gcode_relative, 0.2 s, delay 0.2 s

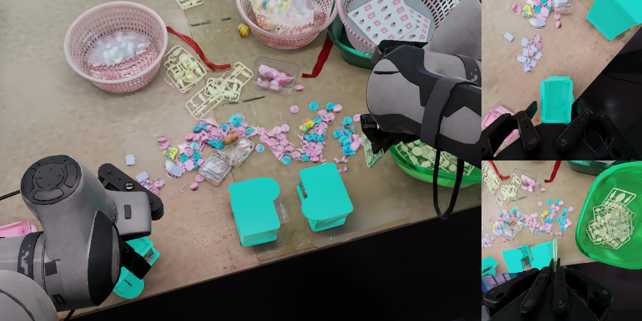R 378 -344 185, 3 15 -99, -22 -96 -15, 9. L 342 145 84, 0 -1 -100, -79 -62 0, 88. Camera 67 -2 955, 41 -12 -90, -27 -96 0

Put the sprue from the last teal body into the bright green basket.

T1 G91 G1 X1.9 Y-20.5 Z0.1 A0.2 B-0.3 C1.7 S0.0
T2 G91 G1 X0.0 Y0.0 Z0.0 A0.0 B0.0 C0.0 S88.4
